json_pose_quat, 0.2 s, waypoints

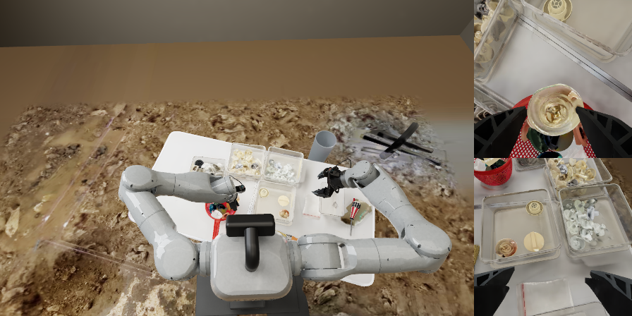R 360 -333 216, 24 52 -82, 90 -43 0, 78. L 338 58 132, 23 -16 -96, -93 -33 -16, 51. Camera -121 20 1302, 50 1 -86, -1 -100 -2
{"right": {"position": [0.360, -0.333, 0.216], "rotation": [0.163, -0.806, -0.510, -0.253], "gripper": 0.078}, "left": {"position": [0.338, 0.058, 0.132], "rotation": [0.002, -0.804, 0.578, -0.138], "gripper": 0.051}}

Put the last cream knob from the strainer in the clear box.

{"right": {"position": [0.360, -0.334, 0.216], "rotation": [0.160, -0.804, -0.515, -0.253], "gripper": 0.079}, "left": {"position": [0.332, -0.025, 0.132], "rotation": [0.002, -0.809, 0.582, -0.088], "gripper": 0.025}}
